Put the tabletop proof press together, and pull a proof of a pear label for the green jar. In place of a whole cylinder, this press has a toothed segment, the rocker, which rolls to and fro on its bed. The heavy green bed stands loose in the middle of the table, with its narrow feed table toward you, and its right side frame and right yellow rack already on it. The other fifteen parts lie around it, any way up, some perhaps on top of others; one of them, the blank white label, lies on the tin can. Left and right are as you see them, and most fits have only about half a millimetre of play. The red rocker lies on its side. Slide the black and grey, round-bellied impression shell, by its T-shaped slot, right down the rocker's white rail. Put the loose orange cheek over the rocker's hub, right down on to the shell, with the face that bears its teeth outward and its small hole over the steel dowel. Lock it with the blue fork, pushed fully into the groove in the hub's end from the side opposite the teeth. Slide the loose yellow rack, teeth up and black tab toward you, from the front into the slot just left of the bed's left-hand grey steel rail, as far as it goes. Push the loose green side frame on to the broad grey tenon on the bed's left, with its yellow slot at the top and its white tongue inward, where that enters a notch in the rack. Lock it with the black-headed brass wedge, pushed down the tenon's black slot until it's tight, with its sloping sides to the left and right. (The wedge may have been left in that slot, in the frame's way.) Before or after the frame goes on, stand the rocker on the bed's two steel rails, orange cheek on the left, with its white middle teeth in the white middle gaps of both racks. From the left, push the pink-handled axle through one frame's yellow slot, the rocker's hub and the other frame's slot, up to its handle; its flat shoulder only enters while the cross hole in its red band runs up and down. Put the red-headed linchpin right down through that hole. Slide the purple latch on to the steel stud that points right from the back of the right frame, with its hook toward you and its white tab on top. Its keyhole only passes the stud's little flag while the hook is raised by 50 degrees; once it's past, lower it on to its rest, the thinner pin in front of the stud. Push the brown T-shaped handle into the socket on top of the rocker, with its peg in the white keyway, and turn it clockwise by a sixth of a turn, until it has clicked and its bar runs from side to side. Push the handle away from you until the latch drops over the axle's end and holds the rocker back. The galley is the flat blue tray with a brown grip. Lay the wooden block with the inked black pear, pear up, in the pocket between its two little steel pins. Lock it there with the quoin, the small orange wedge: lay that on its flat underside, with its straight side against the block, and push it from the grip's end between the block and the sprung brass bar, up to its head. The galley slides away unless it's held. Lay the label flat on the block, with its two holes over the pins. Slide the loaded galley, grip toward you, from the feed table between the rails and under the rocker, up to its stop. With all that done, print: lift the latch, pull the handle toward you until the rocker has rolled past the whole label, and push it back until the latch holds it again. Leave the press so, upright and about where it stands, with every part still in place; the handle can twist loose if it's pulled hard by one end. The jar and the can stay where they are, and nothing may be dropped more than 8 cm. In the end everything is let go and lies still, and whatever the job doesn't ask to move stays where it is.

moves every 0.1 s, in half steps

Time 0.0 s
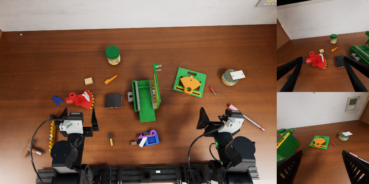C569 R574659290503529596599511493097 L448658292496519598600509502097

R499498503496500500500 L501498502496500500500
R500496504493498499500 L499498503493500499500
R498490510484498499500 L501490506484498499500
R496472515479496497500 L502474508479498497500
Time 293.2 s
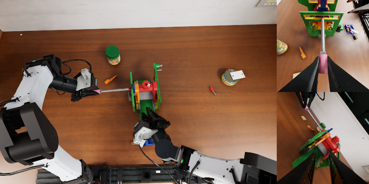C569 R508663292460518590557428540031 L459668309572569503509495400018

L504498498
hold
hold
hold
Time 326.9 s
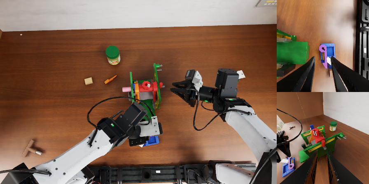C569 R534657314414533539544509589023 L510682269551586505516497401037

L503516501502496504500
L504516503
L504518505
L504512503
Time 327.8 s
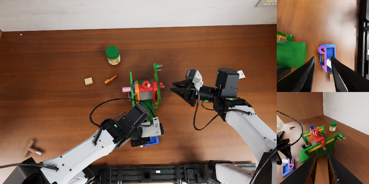C569 R534657314414533539544509589023 L511685268551586506517497401037

L500500504
hold
hold
hold
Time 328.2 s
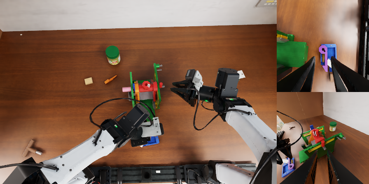C569 R534657314414533539544509589023 L511685269550586507518498402037

hold
L509512500
L516524501
L511526499
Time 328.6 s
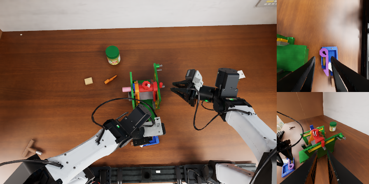C569 R534657314414533539544509589023 L513687270551586508517499401037

L505528497
L509522500
L508524498
L505522497
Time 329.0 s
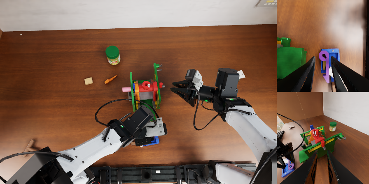C569 R534657314414533539544509589023 L515690270551586507517498401037

L504518498
L504516498
L504518498
L504518498
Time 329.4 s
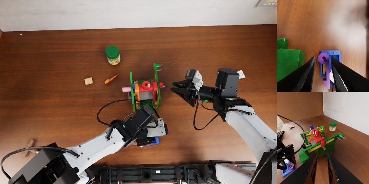C569 R534657314414533539544509589023 L516693270551586508517498402037

L501514497
L499508498
L499506498
L499504498
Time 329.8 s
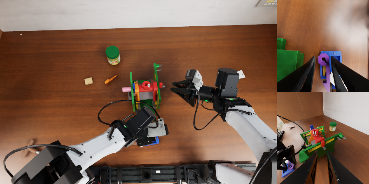C569 R534657314414533539544509589023 L517694270550586507517498402037

L499504498
L499504498
L499504498
hold
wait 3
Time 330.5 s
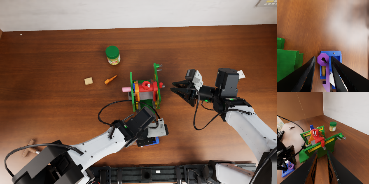C569 R534657314414533539544509589023 L517694270550586507517498402037

L500500500500500500463
L500500500500500500463
L500500500500500500474
L500500500500500500474
L500500500500500500474
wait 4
R498498496500504500500 L500494500501500497490
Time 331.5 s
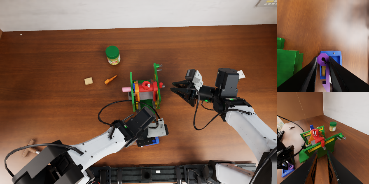C569 R534657314414533539544509589023 L517694270550586507517498402027

R498492492499508503500 L501488502
R497484479495518509500 L497468504504498494490
R496482469491528513500 L496448506506498490490
R495480462484536517500 L489422514505494487490
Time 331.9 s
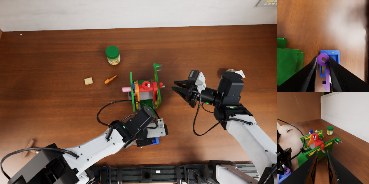C569 R534651313416526548550504586023 L516691269551586508518498402027

R494484463476540520500 L485406520503492483490
R497492470475538518500 L488410526503492483490
R500496478477538517500 L494400534503490479490
R504496480479538517500 L492392539502490477490
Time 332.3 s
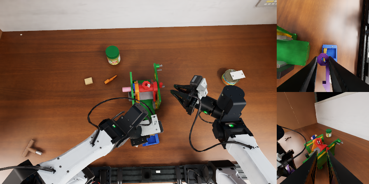C569 R533646307421521558561512578023 L510683271552585509524495403027

R504492480482540517500 L485384543501488475490
R507500488484532512500 L496404533503494479490
R509504491484534512500 L497404530503494479490
R509508487484536512500 L488400530500494478490
